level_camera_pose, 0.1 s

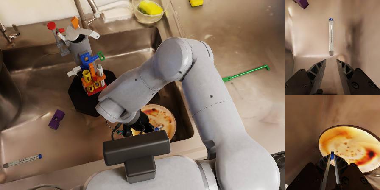R 38 1054 370, 51 86 -3, -58 36 73, 7. L -529 1057 241, 25 97 7, 27 0 -96, 28. Camera 1115, 0 90 44, 100 0 0
R510764342551586497442536573007 L368764310525597507527500404028

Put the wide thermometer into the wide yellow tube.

R509764342551586497442536573000 L369767311525597507527500404029
